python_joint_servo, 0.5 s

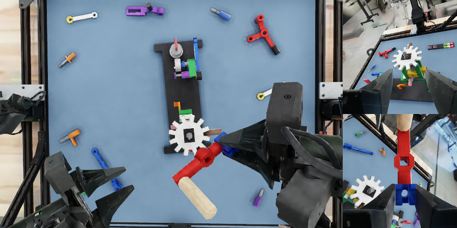R joints 13 80 93 -47 12 -35, -49 -72 382, 3 85 -53, 73 34 59, 20. L joints -41 87 82 -45 -57 -20, -123 101 317, 41 -82 -41, -89 -26 -38, 38. Camera 4 2 697, -2 3 -100, 0 -100 -3
right.servo_j([0.220, 1.398, 1.630, -0.824, 0.216, -0.604])
right.gripper.move(0.020)
left.servo_j([-0.708, 1.510, 1.429, -0.790, -1.003, -0.345])
left.gripper.move(0.038)

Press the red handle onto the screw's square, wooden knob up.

right.servo_j([0.016, 1.728, 1.830, -1.192, -0.193, -0.337])
right.gripper.move(0.000)
left.gripper.move(0.039)
